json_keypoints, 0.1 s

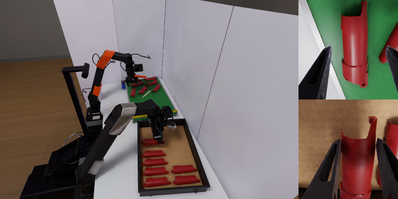R 404 -225 61, 20 -3 -98, -13 -99 0, 35. L 328 322 105, 10 17 -98, 97 -25 5, 58. Camera 220 -787 781, 17 79 -59, 98 -22 0
{"right": {"points": [380.0, -221.8, 178.4, 407.8, -197.5, 60.9, 400.7, -252.2, 60.8]}, "left": {"points": [315.6, 302.0, 222.6, 365.4, 312.7, 107.1, 289.7, 332.2, 102.8]}}

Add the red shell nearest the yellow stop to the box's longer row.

{"right": {"points": [381.5, -225.3, 170.6, 404.8, -218.1, 52.7, 402.2, -237.9, 52.7]}, "left": {"points": [324.8, 324.2, 210.3, 367.8, 334.5, 92.1, 290.9, 349.6, 91.4]}}
